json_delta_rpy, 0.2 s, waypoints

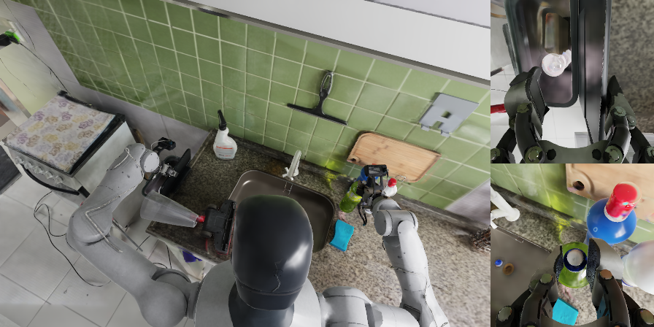R 459 -386 367, 86 8 -51, 10 -100 1, 26. L 526 404 233, 35 -14 -92, -35 -94 1, 70. Camera -100 39 1296, 55 3 -84, 7 -100 2

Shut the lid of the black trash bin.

{"right": {"position": {"x": -1.7, "y": 3.1, "z": -4.0}, "rotation": {"roll": 0.2, "pitch": 0.1, "yaw": 0.3}, "grip": 0.00}, "left": {"position": {"x": 12.1, "y": 33.0, "z": -12.4}, "rotation": {"roll": -0.1, "pitch": 0.1, "yaw": 0.6}}}
